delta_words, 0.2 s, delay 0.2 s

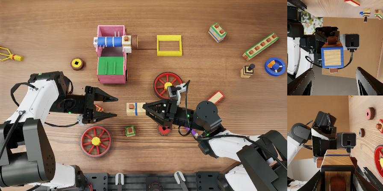R 5 729 200, -97 6 24, 4 99 -9, 31. L -97 721 204, 97 26 -1, -1 7 100, 49. Camera 905, -1 95 32, 100 1 0

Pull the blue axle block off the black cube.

R left 1 up 2 away 2 tipaway 0 close 31 L right 4 up 3 near 1 tipnear 1 tipright 2 open 1
